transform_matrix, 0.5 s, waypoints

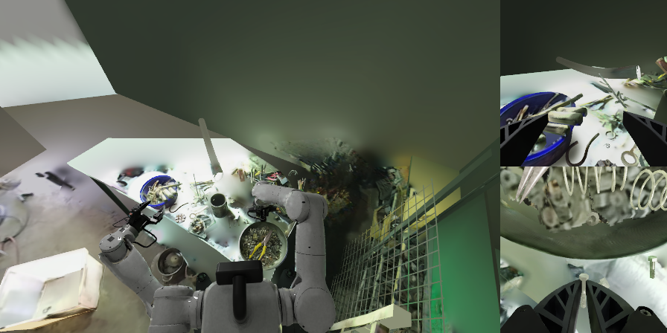R 469 -106 36, 0 -1 -100, 0 100 -1, 4. L 463 426 212, 90 -33 -27, -34 -94 1, 90. Camera -84 -28 1147, 64 -2 -77, -4 -100 -1
right matrix: -1.000 0.004 -0.001 0.469 0.004 1.000 -0.008 -0.106 0.001 -0.008 -1.000 0.036; gripper: 0.004
left matrix: 0.262 -0.342 0.902 0.463 -0.082 -0.940 -0.332 0.426 0.962 0.013 -0.274 0.212; gripper: 0.090

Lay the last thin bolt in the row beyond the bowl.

right matrix: -0.996 -0.093 0.007 0.460 -0.093 0.996 0.000 -0.049 -0.007 -0.001 -1.000 0.039; gripper: 0.000
